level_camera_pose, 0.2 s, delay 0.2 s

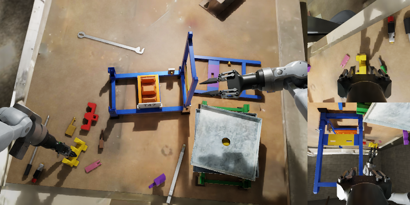R 166 909 360, -97 26 -5, 6 1 -100, 33. L -315 1113 174, 34 92 -17, -83 38 40, 43. Camera 1149, 0 95 32, 100 0 0
R542727340403526495506501400033 L421778294534592483417538540043

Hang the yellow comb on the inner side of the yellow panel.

L422781293534593483417538540044
